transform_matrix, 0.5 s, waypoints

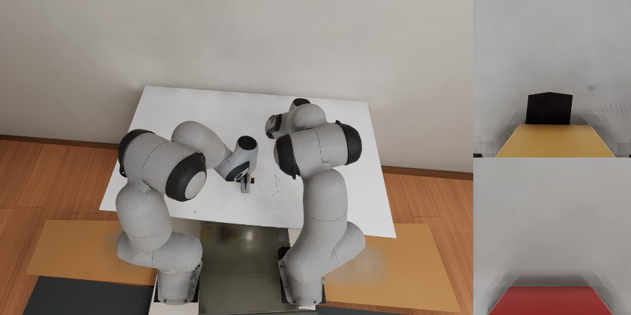R 560 -249 14, -1 -3 -100, 77 -64 1, 46. L 359 -18 26, 0 0 -100, 100 0 0, 78. Camera -134 26 1067, 49 0 -87, 1 -100 1
right matrix: 0.636 0.772 -0.013 0.560 0.771 -0.636 -0.032 -0.249 -0.033 0.010 -0.999 0.014; gripper: 0.046
left matrix: -0.001 1.000 -0.002 0.359 1.000 0.001 -0.004 -0.018 -0.004 -0.002 -1.000 0.026; gripper: 0.078

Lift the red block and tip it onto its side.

right matrix: 0.629 0.777 -0.002 0.561 0.777 -0.629 -0.003 -0.248 -0.004 0.001 -1.000 0.015; gripper: 0.001
left matrix: -0.001 1.000 -0.004 0.358 1.000 0.001 0.005 -0.017 0.005 -0.004 -1.000 0.024
